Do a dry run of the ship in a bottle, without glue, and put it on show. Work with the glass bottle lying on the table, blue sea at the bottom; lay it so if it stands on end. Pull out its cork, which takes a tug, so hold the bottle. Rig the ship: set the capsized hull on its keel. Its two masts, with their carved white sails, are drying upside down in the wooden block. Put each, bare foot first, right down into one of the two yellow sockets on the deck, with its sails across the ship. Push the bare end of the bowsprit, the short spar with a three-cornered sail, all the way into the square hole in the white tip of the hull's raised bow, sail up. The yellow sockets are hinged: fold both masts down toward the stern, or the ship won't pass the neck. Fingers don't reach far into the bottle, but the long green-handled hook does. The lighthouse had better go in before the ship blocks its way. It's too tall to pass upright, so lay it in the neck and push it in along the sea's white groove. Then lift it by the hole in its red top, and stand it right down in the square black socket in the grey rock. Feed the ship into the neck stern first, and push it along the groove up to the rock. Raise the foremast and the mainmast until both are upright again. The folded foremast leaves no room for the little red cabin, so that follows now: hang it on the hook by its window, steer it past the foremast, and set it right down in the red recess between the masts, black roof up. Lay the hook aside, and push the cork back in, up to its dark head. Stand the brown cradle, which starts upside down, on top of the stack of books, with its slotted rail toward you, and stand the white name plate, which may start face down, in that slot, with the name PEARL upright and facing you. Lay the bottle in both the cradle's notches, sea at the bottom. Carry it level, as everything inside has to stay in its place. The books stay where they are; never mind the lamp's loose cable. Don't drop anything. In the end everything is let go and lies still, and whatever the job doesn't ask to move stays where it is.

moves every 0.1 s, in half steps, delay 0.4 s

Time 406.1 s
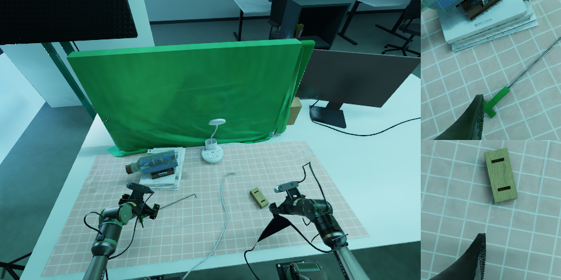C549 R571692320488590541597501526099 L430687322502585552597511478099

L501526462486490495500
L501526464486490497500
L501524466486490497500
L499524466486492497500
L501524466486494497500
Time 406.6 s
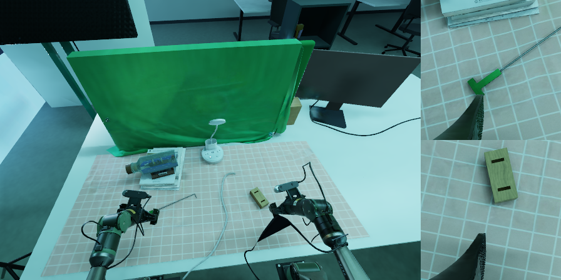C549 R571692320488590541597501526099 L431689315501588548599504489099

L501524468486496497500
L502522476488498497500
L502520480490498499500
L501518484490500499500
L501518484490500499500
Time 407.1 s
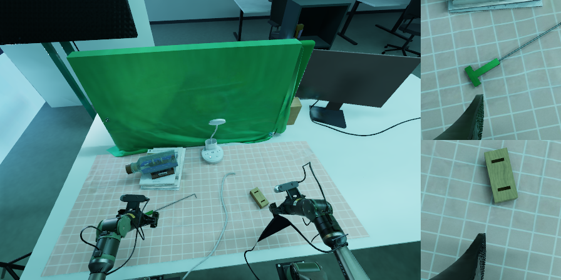C549 R571692320488590541597501526099 L431690312501589546600501496099

L501518484490502501500
L501518484490502501500
L501516488492502501500
L501510492
L500506496
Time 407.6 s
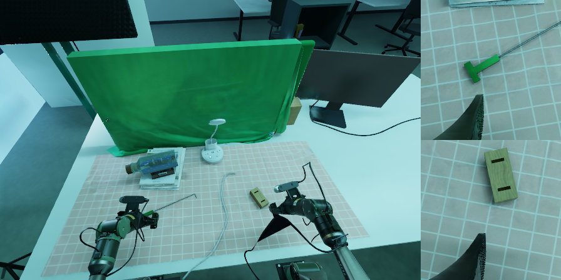C549 R571692320488590541597501526099 L430690310501589545600500498099

hold
hold
hold
hold
hold
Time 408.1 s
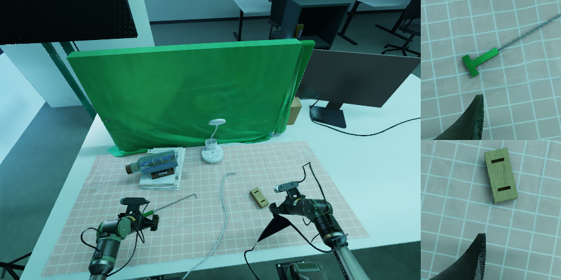C549 R571692320488590541597501526099 L431692309501591542600500498099

hold
hold
hold
hold
hold
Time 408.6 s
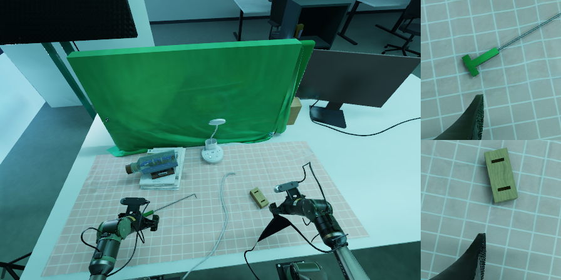C549 R571692320488590541597501526099 L431692309501591542600501497099

hold
hold
hold
hold
hold
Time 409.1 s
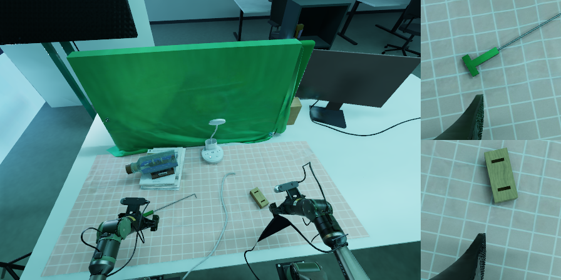C549 R571692320488590541597501526099 L431692309501591542600501497099

done
